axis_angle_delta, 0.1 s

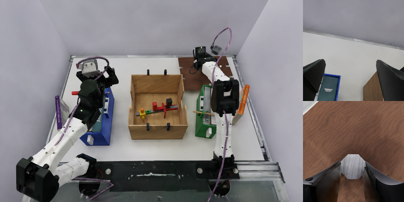R 587 -337 77, 58 -56 -59, -68 -73 2, 32. L 372 224 310, 100 5 0, 5 -98 21, 86. Camera -162 15 944, 51 -1 -86, -1 -100 0

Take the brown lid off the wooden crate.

right position: -0.1 0.0 -1.4; rotation: 0.50 -0.66 0.57 0.3; gripper: 0.0
left position: 0.0 0.0 0.0; rotation: -0.33 -0.85 -0.42 0.1
